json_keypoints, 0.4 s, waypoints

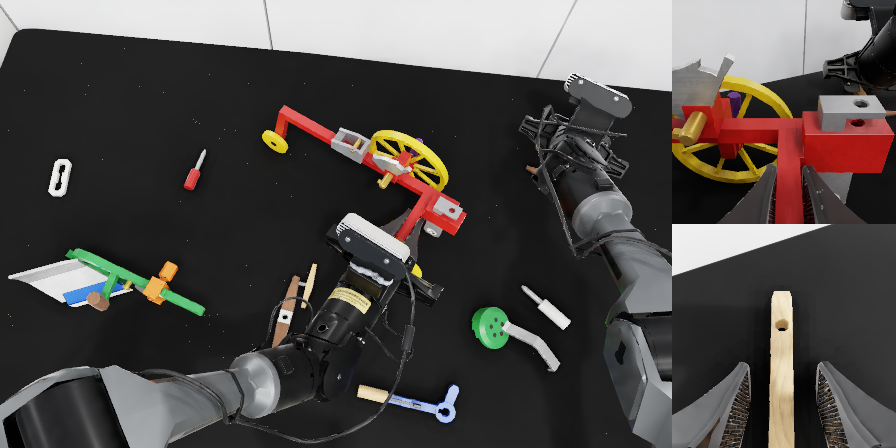R 571 -305 17, 64 -30 -70, -42 -91 0, 34. L 383 -72 99, 86 -44 -26, -46 -89 0, 12. Camera 103 -8 800, 36 3 -93, 9 -100 0
{"right": {"points": [494.1, -269.4, 101.1, 582.6, -280.7, 16.5, 559.9, -330.0, 16.7]}, "left": {"points": [280.1, -19.0, 129.9, 375.9, -86.2, 98.8, 390.5, -57.8, 98.9]}}

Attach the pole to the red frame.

{"right": {"points": [494.5, -269.1, 101.0, 582.4, -281.7, 16.5, 561.4, -327.6, 16.6]}, "left": {"points": [280.3, -18.9, 130.1, 378.7, -80.7, 98.9, 387.9, -63.0, 98.9]}}
